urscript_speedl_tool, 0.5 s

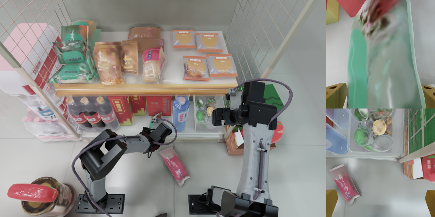R 256 626 370, -1 88 47, 100 0 2, 93. L -58 907 446, -6 73 68, 96 22 -16, 71. Camera 1048, -1 83 55, 100 1 0

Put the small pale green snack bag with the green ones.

speedl(in_tool([-0.001, -0.001, 0.001, 0.01, 0.00, 0.00]), a=5) # right
rq_move(0) # right
speedl(in_tool([0.001, 0.001, 0.000, 0.00, 0.00, 0.00]), a=5) # left
rq_move(119) # left
